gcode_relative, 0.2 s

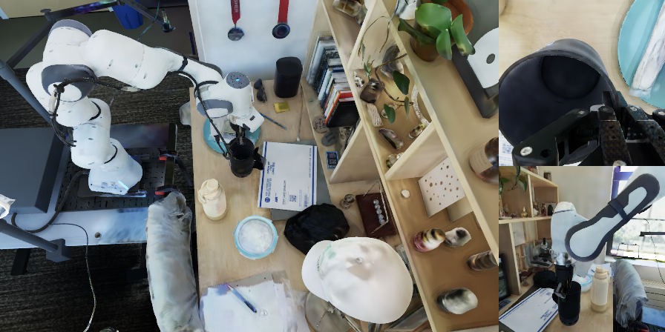R 500 28 194, 1 0 -100, 1 100 0, 7. Camera 474 -630 1266, 4 45 -89, 100 -9 0

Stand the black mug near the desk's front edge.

G91 G1 X-0.4 Y-0.1 Z0.1 A0.0 B0.0 C0.0 S0.4
